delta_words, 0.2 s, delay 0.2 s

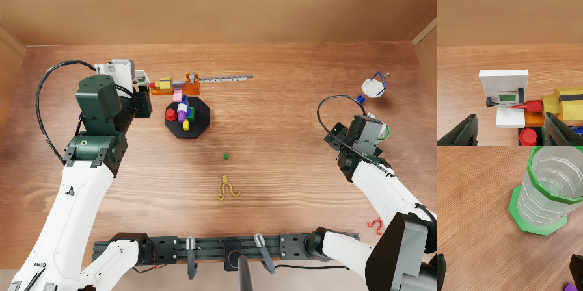R 413 707 255, 47 73 49, 75 -5 -65, 94. L -211 525 335, 3 50 87, 100 -1 -2, 51. Camera 785, -1 95 32, 100 1 0

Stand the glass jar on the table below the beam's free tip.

R right 46 down 1 tipaway 3 cw 11 tipleft 1 open 1 L right 0 open 1
